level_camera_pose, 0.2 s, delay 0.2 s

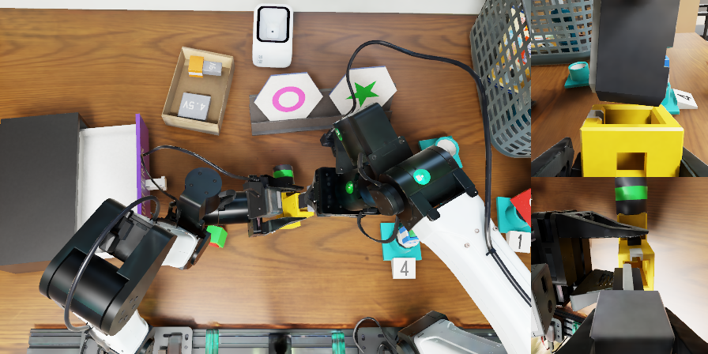R 98 680 201, -39 91 16, 92 38 10, 33. L 70 770 216, 99 14 10, 9 11 -99, 52. Camera 900, 2 94 33, 100 -2 0
R525670300461591516592538510033 L518693304599514510509511401052

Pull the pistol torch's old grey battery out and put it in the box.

R526663301459589520591539512000 L516697303598517510509507401011
